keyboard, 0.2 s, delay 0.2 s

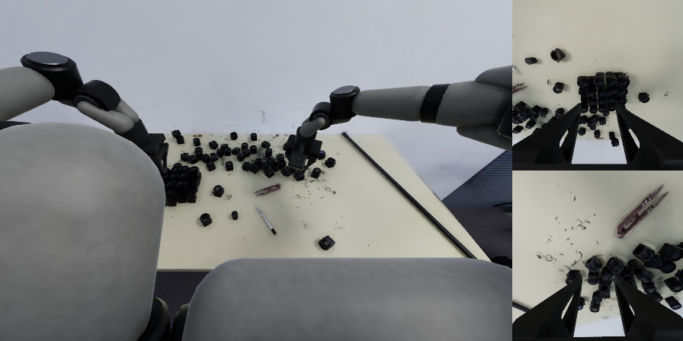R 146 428 440, 0 100 -1, -92 0 38, 49. L -271 340 333, 0 100 0, -100 0 0, 54. Base. Camera 510, 0 72 69, 100 0 0

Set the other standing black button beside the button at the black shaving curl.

R> d10 r2 w6 e1 j1
